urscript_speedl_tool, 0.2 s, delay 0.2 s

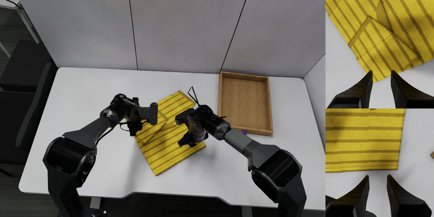R 124 872 349, 2 100 3, 86 -4 51, 29. L -91 869 434, 11 96 25, -4 25 -97, 30. Camera 960, 0 87 49, 100 0 0

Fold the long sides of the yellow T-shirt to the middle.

speedl(in_tool([0.062, 0.090, 0.017, -0.22, 0.20, -1.39]), a=5) # right
rq_move(178) # right
speedl(in_tool([-0.002, 0.062, -0.020, 0.19, -0.15, -0.57]), a=5) # left
rq_move(176) # left
